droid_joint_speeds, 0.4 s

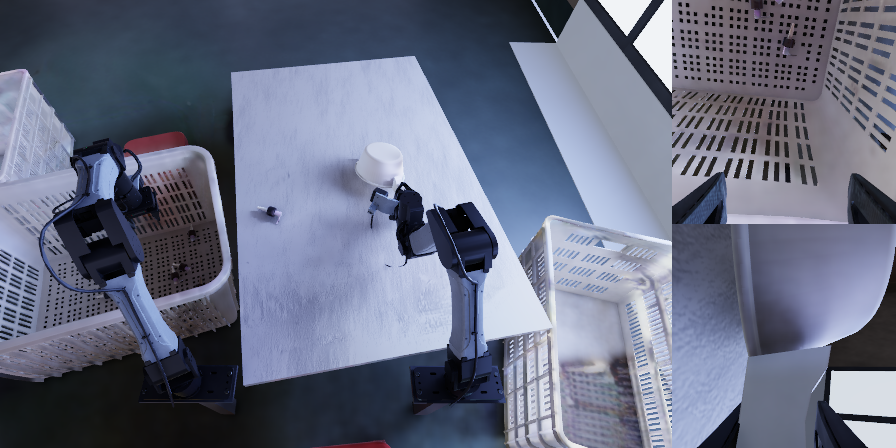R joints 13 129 57 57 15 -77, 541 -228 470, 97 -4 -26, 25 -16 96, 32. L joints 24 125 111 -75 0 0, 392 486 517, 2 1 -100, 40 -92 0, 61. Camera -160 -10 1344, 55 -2 -83, 0 -100 2

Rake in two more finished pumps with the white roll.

[0.49, -0.33, -0.58, 0.15, 0.30, 0.21, 1.00, 0.00, 0.00, 0.00, 0.00, 0.00, 0.00, 0.37]
